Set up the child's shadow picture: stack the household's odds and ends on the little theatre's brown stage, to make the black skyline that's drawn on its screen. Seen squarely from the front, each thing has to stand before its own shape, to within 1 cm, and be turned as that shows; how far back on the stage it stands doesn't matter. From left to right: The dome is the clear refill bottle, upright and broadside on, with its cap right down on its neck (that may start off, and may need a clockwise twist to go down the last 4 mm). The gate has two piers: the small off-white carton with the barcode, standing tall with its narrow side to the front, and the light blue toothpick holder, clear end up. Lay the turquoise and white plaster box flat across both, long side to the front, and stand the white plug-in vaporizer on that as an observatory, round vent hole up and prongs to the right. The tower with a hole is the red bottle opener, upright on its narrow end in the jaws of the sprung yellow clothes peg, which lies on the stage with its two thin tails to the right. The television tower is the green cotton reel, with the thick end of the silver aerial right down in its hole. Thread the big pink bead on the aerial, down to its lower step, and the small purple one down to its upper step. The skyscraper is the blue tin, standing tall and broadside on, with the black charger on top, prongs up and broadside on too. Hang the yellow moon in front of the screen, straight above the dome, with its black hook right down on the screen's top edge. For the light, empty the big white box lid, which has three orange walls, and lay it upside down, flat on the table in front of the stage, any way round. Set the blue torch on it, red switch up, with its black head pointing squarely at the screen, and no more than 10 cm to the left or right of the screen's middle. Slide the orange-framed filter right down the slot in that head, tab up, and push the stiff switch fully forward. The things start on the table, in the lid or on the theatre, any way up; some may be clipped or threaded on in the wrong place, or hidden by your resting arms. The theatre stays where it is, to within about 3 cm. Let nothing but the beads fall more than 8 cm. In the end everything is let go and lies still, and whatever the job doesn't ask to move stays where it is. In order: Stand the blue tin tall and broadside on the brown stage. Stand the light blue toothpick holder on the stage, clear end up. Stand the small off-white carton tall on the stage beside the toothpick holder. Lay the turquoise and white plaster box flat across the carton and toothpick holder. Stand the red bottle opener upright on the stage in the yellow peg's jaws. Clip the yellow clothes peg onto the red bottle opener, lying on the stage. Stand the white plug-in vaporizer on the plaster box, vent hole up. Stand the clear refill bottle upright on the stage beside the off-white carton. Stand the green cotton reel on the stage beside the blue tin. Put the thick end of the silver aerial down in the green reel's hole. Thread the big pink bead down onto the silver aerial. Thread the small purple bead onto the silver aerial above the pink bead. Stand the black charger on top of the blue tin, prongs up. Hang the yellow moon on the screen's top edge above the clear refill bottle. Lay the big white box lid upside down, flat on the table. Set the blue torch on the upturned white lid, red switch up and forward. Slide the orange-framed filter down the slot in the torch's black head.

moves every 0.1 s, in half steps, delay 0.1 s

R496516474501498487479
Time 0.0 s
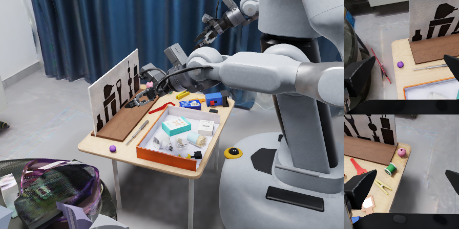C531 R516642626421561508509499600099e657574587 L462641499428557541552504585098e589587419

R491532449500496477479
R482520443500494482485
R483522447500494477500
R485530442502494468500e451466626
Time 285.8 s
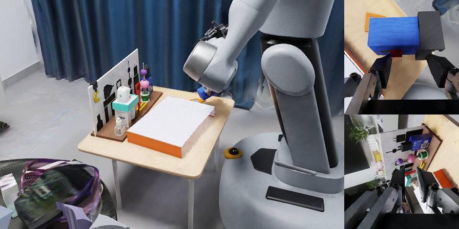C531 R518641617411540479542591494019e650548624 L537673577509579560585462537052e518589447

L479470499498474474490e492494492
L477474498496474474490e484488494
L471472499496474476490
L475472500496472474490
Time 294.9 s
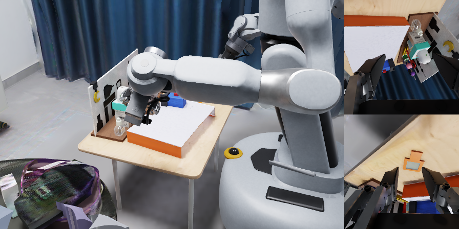C531 R531679597448584486543512411037e649584576 L467641487482572567408464514072e568590416

R492516492491510496500 L501500496
R495516495493508496500 L501500496
R497516495495506495500 L501500496
R494514491493506496500e478514479 Le504504509
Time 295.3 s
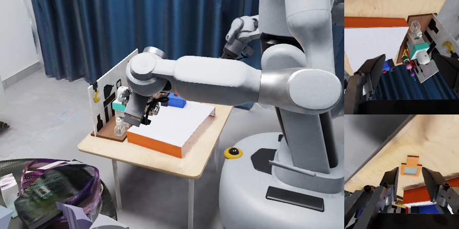C531 R531682596451586485539506408037e645588570 L467641487481572567408464514072e568589415

R496514491493506496500e478514477 Le504506509
R497512495495506495500
R497510497495504495500
R495506497
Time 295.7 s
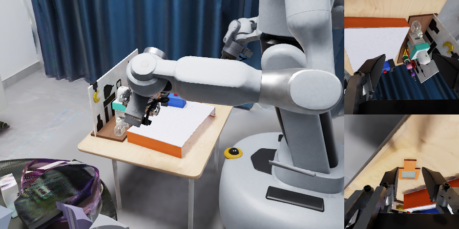C531 R531685595453587483535501406037e642590567 L467641486482572567408464514072e568590416

R497502495
R499500494
R497500495
R497500497
R497500497
R497498495
R497498495
R497498497
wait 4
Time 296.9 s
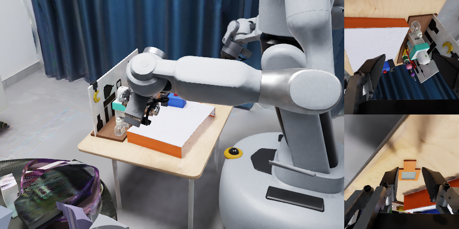C531 R530686594454587482535499406037e641590568 L467641486482572567408464514072e568590416

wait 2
R495510497
R490518494
R491520496500502502500
R493518498
R498514499
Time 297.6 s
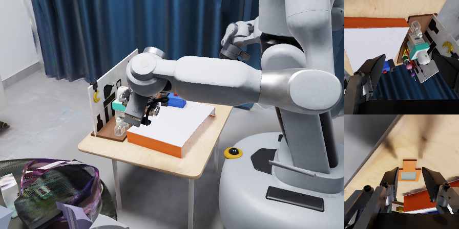C531 R528688593453586482534499406037e639591567 L467641486482572567408464514072e568590416

R496510501
R494512501
R496514499
R498512499
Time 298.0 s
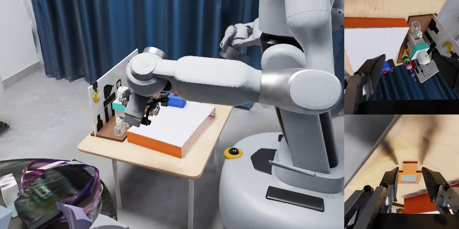C531 R527690593453586482534499406037e637592567 L467641486482572567408464514072e568590416

R498510500
R499506502502500500492
R500504502502500500492
R502502500500500500484
